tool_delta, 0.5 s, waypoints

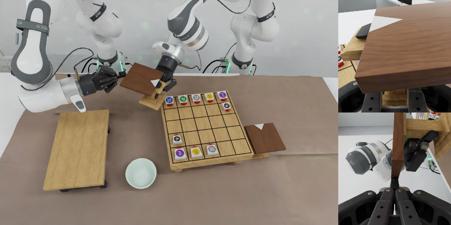R -167 591 609, 89 4 46, -4 100 0, 1. L -52 670 578, -41 38 -83, -90 -1 44, 27. Camera 873, 1 81 59, 100 -2 0

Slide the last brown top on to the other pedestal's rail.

R529504513498497503499 L500493502500501501473
